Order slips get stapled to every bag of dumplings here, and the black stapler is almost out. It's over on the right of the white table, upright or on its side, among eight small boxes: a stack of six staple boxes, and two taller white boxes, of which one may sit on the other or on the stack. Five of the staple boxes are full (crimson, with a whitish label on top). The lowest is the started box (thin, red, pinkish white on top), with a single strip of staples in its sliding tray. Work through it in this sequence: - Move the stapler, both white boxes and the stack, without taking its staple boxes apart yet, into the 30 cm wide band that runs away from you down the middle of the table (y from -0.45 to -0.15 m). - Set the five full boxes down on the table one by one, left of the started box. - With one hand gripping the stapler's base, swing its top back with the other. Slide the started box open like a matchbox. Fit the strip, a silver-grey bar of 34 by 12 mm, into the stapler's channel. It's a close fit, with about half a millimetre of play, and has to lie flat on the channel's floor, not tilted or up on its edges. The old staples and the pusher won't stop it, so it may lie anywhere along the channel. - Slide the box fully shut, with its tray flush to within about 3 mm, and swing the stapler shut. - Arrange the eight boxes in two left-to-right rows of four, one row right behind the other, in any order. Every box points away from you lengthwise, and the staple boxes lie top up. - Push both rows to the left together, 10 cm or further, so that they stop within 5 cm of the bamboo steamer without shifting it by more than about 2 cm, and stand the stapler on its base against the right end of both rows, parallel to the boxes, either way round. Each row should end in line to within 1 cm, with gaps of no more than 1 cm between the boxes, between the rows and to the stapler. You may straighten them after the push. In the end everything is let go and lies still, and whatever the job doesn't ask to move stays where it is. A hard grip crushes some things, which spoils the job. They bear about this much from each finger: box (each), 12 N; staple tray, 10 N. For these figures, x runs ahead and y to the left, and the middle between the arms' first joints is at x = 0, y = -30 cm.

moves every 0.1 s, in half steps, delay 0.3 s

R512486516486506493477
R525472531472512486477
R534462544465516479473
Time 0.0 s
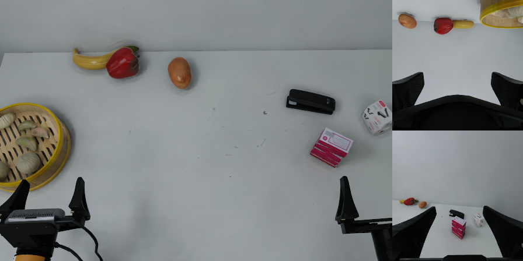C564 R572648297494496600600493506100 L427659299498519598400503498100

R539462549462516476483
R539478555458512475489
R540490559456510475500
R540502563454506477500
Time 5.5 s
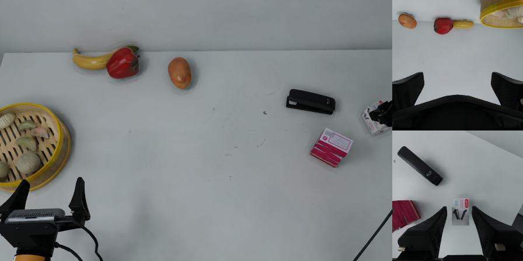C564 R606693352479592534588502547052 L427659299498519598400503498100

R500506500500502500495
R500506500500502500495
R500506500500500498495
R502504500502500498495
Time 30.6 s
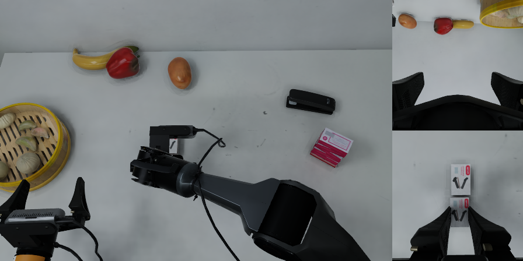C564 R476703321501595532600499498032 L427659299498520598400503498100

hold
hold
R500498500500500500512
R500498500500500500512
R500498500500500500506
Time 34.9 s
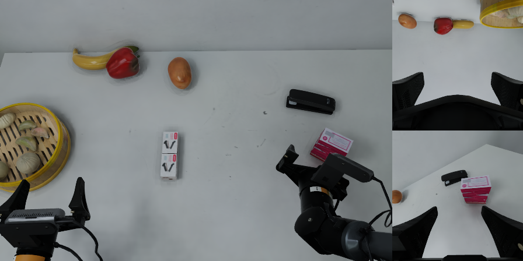C564 R558687320520559578588524459093 L427659299498520598400503498100

R520498500498510482500
R520498500498510482500
R522498497498512482500
R522498497498512482500
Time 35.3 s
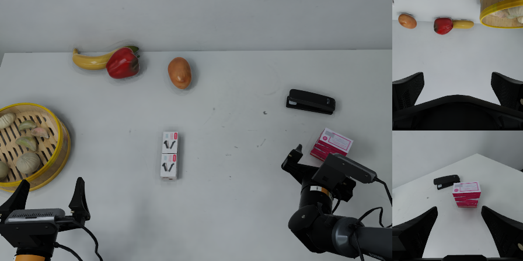C564 R563687320532557576587514453093 L427659299498520598400503498100

R522498497498512482500
R516498499499510484500
R510498498499506488500
R506498499499504494500
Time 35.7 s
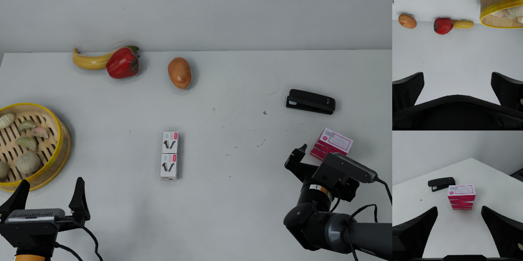C564 R566687320540554574586506449093 L427659299498520598400503498100

hold
hold
hold
hold
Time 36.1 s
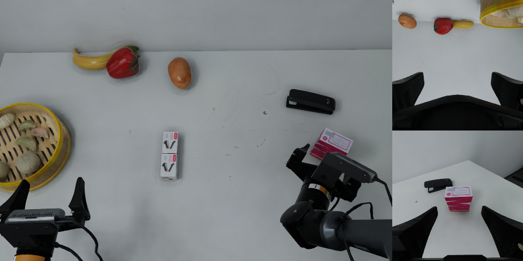C564 R567687320544553572585502447093 L427659299498520598400503498100

hold
hold
hold
hold
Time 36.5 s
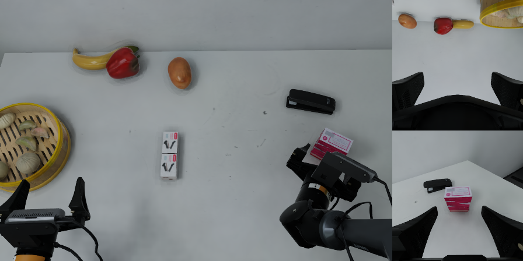C564 R567686320545553572584502446093 L427659299498520598400503498100

hold
R506522517
R513544532
R517556541502500502495
R511556543503498505495
R504538530501496506500
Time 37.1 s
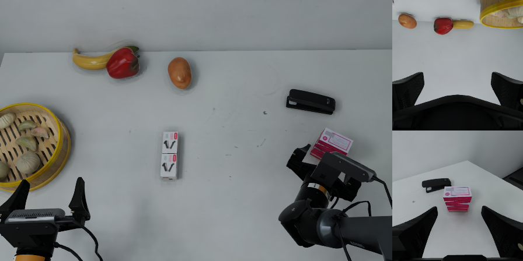C564 R568688321547552571584499445093 L427659299498520598400503498100

R503534524501496506500
R504532520
R506532519
R503522514
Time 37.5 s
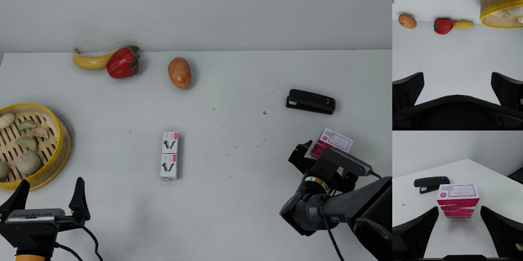C564 R571696326547551572584500445089 L427659299498520598400503498100

R503518512
R503516512
R505516511
R505516511
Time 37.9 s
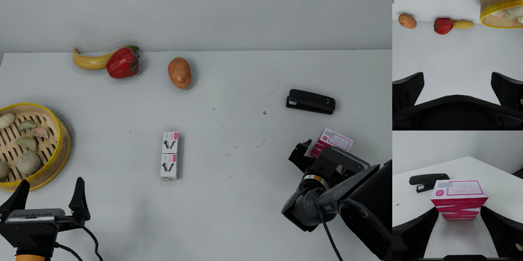C564 R572700329546552572584500446089 L427659299498520598400503498100

R505516511
R505516513
R504510509
R502504508
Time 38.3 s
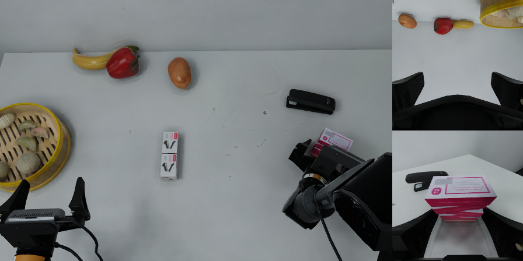C564 R573703330546552572584500446089 L427659299498520598400503498100

R501500504
R501498504502500502495
R501498504500500502495
R502498502500500502495
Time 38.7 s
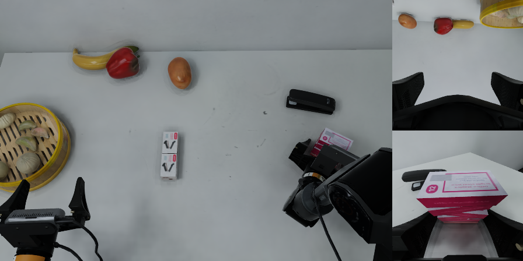C564 R573705331546553572584501446089 L427659299498520598400503498100

R500498502500500502495
R500500502500500502495
R500500500500500500495
R500500500500500500495
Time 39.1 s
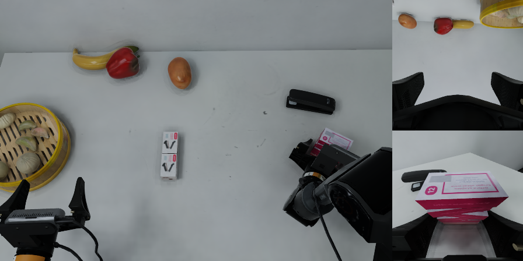C564 R574704331546552572584501446083 L427659299498520598400503498100

R500500500500500500495
R498500500500500500495
R500500500500500500495
R500500500500500500495
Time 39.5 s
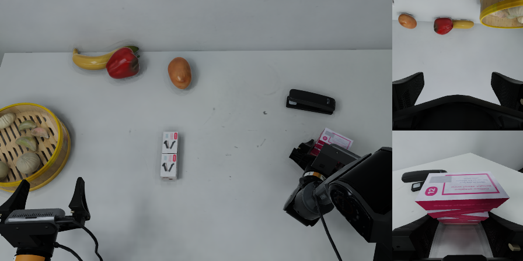C564 R574704331546552572584501446076 L427659299498520598400503498100

R500500500500500500495
hold
hold
hold
